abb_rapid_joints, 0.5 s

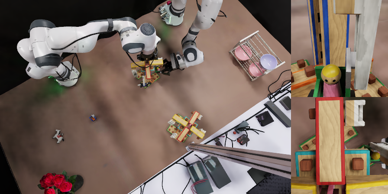R joints 24 22 42 -97 -16 112 -83, 314 31 286, 0 0 -100, 44 90 0, 6. L joints -1 33 -27 -129 -73 125 153, 342 119 78, -38 -82 -42, -91 41 2, 35. Camera 724 -233 1329, -19 12 -97, 53 85 0
T_ROB_R: MoveAbsJ [23.7,21.8,42.2,-97.2,-15.8,112.4,-83.3], vmax, fine, tool0;
T_ROB_R: g_MoveTo 6.0;
T_ROB_L: MoveAbsJ [-1.3,33.2,-26.9,-129.1,-73.3,125.3,153.2], vmax, fine, tool0;
T_ROB_L: g_MoveTo 34.6;

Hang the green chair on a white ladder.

T_ROB_R: g_MoveTo 0.0;
T_ROB_L: MoveAbsJ [-1.1,32.6,-27.0,-130.2,-73.8,125.3,154.0], vmax, fine, tool0;
T_ROB_L: g_MoveTo 0.4;
